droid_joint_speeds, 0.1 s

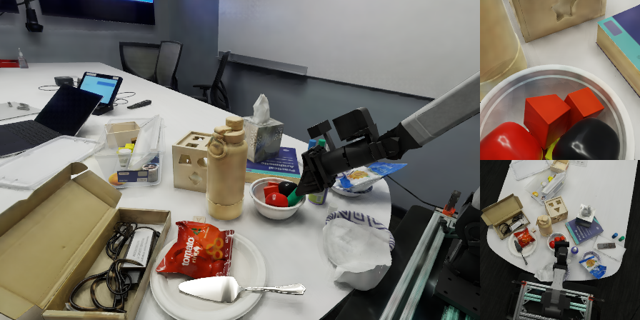R joints 2 84 30 16 -12 -2, 346 44 79, 77 23 -60, 21 -97 -9, 27. Camera 74 569 429, 62 -65 -44, -70 -71 7

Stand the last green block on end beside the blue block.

[0.00, -0.30, 0.42, -0.74, 0.00, -0.02, 0.77]
